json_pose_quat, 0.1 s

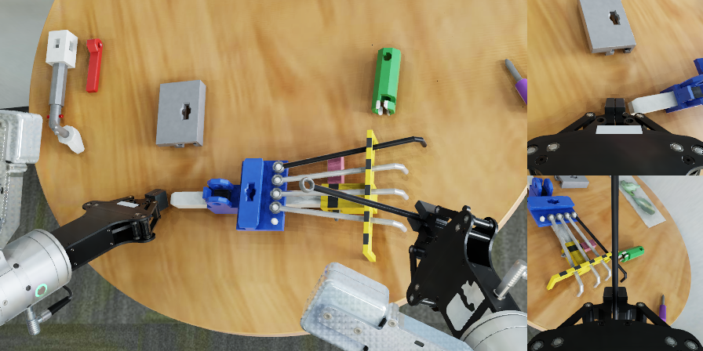R 459 -142 99, 73 42 -53, 68 -53 52, 4. L 493 142 15, 59 -35 -72, -21 -94 29, 0. Camera 309 -208 715, 28 31 -91, 10 -95 -29
{"right": {"position": [0.459, -0.142, 0.099], "rotation": [0.033, 0.728, 0.486, 0.483], "gripper": 0.004}, "left": {"position": [0.493, 0.142, 0.015], "rotation": [0.173, 0.927, -0.050, 0.328], "gripper": 0.000}}

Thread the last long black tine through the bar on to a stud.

{"right": {"position": [0.456, -0.155, 0.096], "rotation": [0.103, 0.707, 0.518, 0.471], "gripper": 0.000}}
